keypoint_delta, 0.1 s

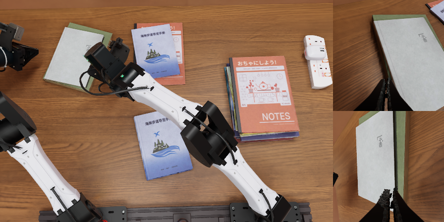R -216 801 421, -50 69 53, 73 66 -18, 0. L -433 805 479, 54 64 55, 82 -24 -52, 0. Camera 897, 0 95 32, 100 0 0

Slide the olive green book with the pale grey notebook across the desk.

R495521507507504503508503502 L499520509510490499511492500
